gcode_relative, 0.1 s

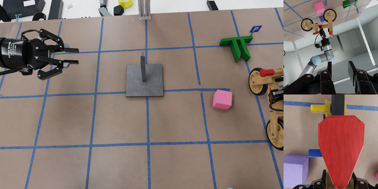R 438 -487 127, 4 0 -100, -8 100 -1, 37. L 492 188 377, 6 -97 -24, 94 -3 33, 30. Camera 179 -17 801, 41 4 -91, -2 -100 -6

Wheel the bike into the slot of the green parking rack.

T1 G91 G1 X5.0 Y0.4 Z0.0 A0.0 B0.0 C0.0 S0.0
T2 G91 G1 X0.0 Y0.0 Z0.0 A0.0 B0.0 C0.0 S29.9
